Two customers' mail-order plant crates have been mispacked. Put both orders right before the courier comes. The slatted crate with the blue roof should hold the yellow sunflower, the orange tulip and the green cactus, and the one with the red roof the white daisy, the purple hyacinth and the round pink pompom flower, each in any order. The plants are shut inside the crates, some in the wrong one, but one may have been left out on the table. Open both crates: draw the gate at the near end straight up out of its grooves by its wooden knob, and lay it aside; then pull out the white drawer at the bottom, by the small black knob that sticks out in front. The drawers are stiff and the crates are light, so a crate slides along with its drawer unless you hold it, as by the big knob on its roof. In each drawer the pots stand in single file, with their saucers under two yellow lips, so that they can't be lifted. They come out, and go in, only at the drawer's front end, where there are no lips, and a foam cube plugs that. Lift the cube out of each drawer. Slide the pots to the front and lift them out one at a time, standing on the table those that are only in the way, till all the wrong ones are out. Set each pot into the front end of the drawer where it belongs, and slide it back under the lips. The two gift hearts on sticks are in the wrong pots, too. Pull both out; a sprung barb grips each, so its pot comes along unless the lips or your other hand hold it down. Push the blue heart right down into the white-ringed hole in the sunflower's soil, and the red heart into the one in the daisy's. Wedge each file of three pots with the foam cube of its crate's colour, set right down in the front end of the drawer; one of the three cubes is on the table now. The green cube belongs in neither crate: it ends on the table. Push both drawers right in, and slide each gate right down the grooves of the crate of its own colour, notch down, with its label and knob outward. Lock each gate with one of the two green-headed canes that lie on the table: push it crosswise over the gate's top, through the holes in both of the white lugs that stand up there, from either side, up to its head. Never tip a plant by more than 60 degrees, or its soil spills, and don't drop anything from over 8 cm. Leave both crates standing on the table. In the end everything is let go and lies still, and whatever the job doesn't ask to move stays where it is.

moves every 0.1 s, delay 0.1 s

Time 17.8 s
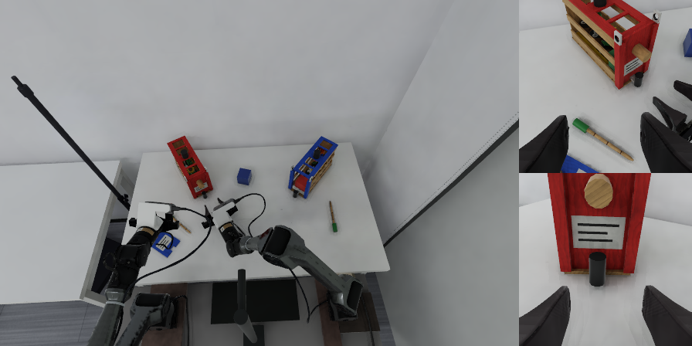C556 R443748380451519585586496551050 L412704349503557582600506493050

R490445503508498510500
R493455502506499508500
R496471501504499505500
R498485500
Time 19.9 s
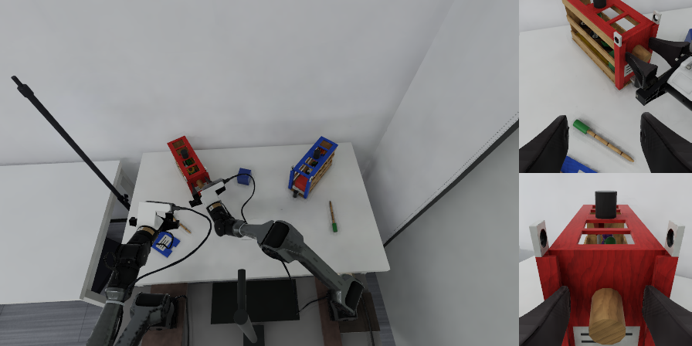C556 R431732395448507585585500552050 L412704350503557582600506493050

R501506502
R501505502
R501505502
R501504502
R501503501
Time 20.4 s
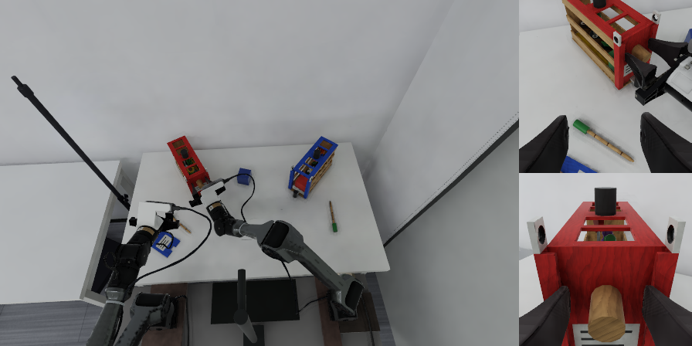C556 R431733396448508585586501552050 L412704350503557582600506493050

hold
R499497499
R499497499
R499497499
R499497499
R499498500
R499498499
R499498499
R499498499
R499498500
hold
R500498500
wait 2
R500499500501500501467
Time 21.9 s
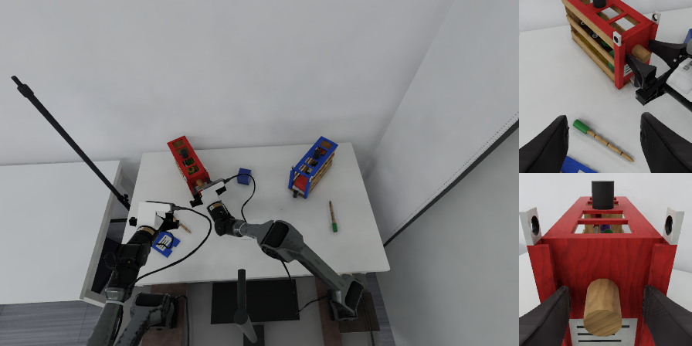C556 R432734396449509585586500551050 L412704350503557582600506493050

R500499500501500501467
R500499499500500501480
hold
hold
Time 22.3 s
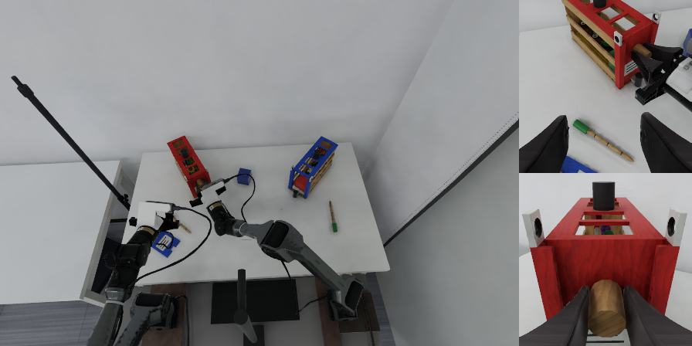C556 R432734396449509585586501551022 L412704350503557582600506493050

hold
R500500500501500500506
hold
R500492500
R501486500
R501476500
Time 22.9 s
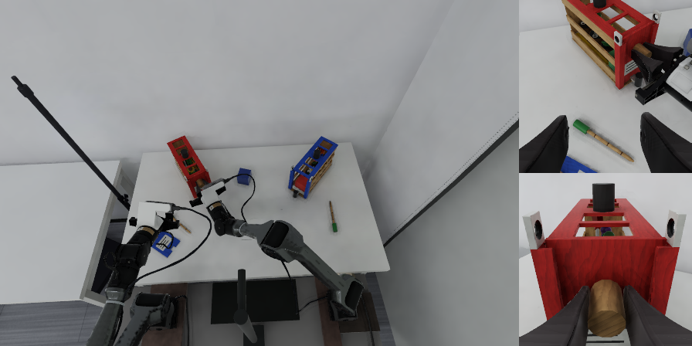C556 R431734396449508585586501552022 L412704350503557582600506493050

R501467499
R502458500
R502453499
R502451499
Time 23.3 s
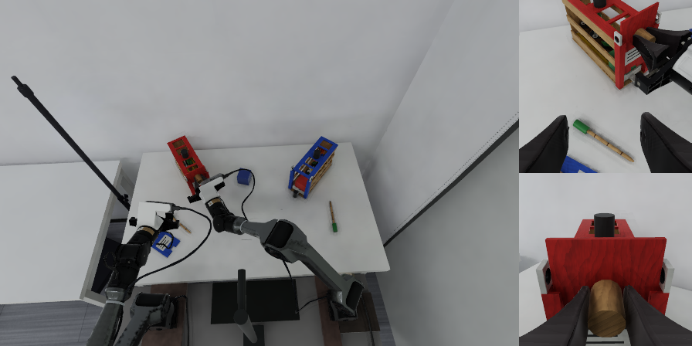C556 R432723396449507585586500551022 L412704350503557582600506493050

R501449500
R500449500
R500449499498499499500
R500452499
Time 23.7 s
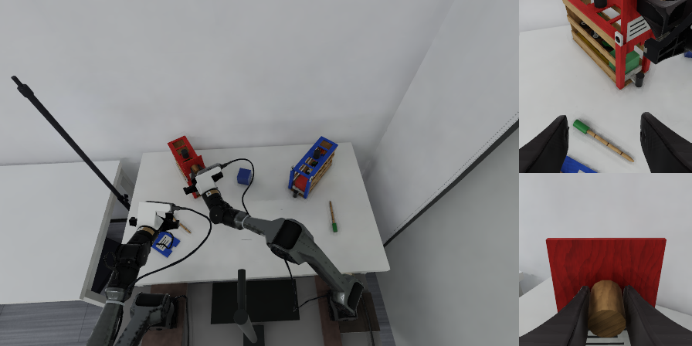C556 R432708396449507586586501551022 L412704350503557582600506493050

R500453499
R499462498
R497469498499497498500
R495485497499496498500
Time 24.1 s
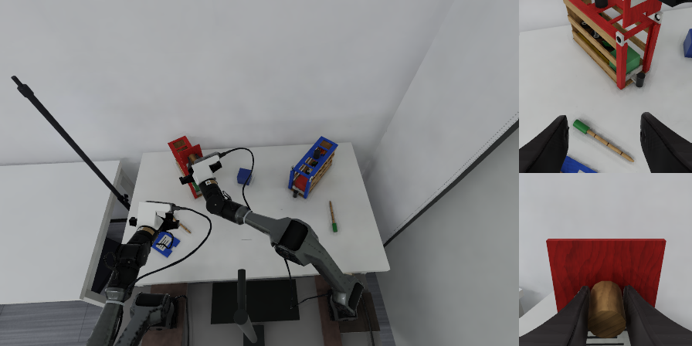C556 R433693397452506587588502548022 L412704350503557582600506493050

R492496497498495498500
R490501496498494498500
R490501496499494499500
R490501496499493499500
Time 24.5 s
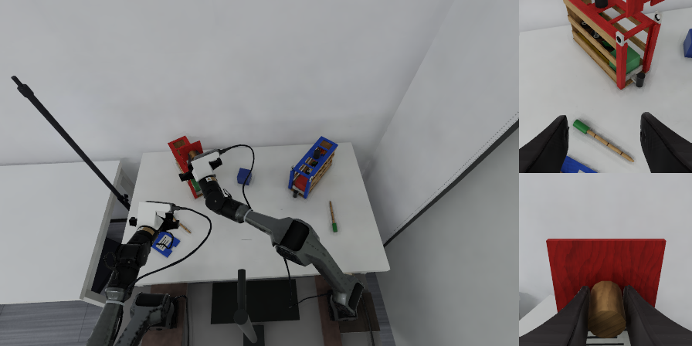C556 R434690397453507588588501547022 L412704350503557582600506493050

R489501496499493499500
R490501496499494498500
R493500496500496499500
R496500498
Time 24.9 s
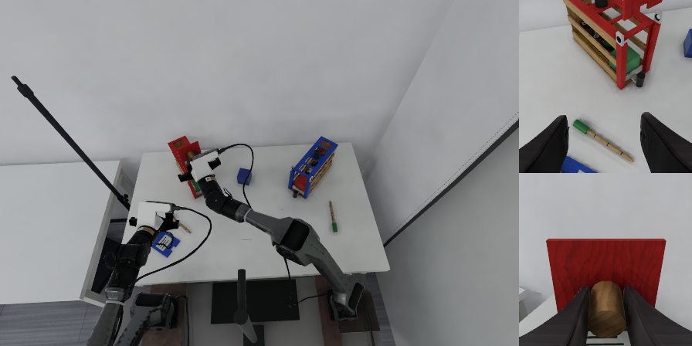C556 R432690396450508586586501550022 L412704350503557582600506493050

R498500499
hold
hold
hold
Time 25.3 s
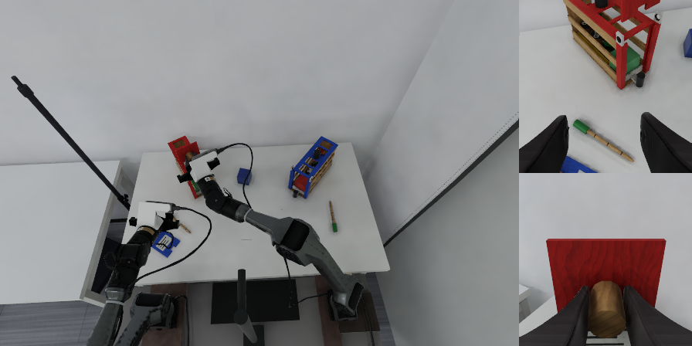C556 R432690396449508585586501552022 L412704350503557582600506493050

hold
R507494502498498503490
R513487505497496506490
R529479507493493511490
R541473508489492514490
R558477502482491516490
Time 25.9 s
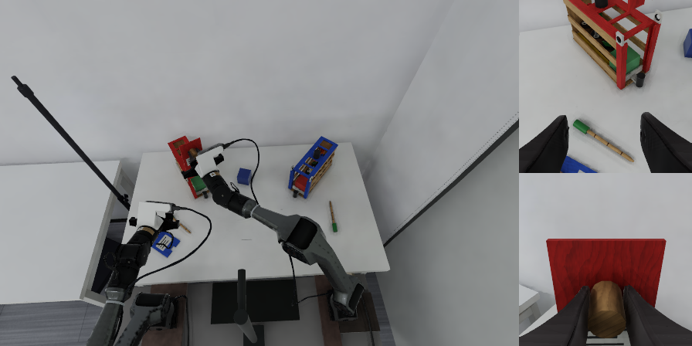C556 R437686397443509582582510556022 L412704350503557582600506493050

R569484497476492516490
R574499489471495514490
R575511484468499511490
R571523480467503508490
